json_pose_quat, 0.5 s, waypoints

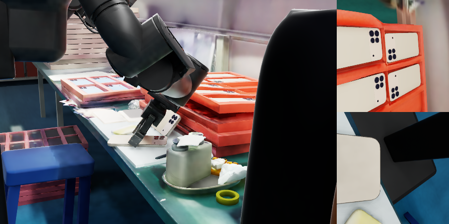R 204 -73 16, -51 26 -82, 46 89 0, 79. L 355 227 234, 79 -10 -61, -13 -99 0, 107. Camera -166 -1130 403, 40 88 -26, 91 -41 1
{"right": {"position": [0.204, -0.073, 0.016], "rotation": [0.292, -0.226, -0.927, -0.070], "gripper": 0.079}, "left": {"position": [0.355, 0.227, 0.234], "rotation": [0.030, 0.895, -0.057, 0.442], "gripper": 0.107}}

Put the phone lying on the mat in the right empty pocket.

{"right": {"position": [0.227, -0.085, 0.134], "rotation": [0.285, -0.453, -0.831, -0.153], "gripper": 0.067}}
